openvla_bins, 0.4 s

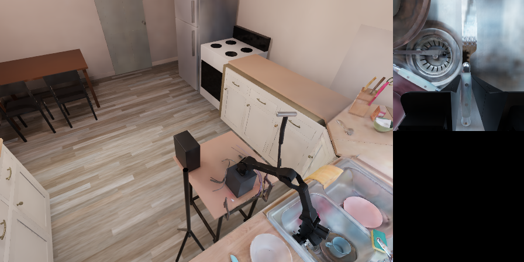R 635 659 1214, 10 85 52, -86 34 -39, 13. Camera 1158, 0 -74 -67

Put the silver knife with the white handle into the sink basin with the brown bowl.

127 140 139 128 128 128 0
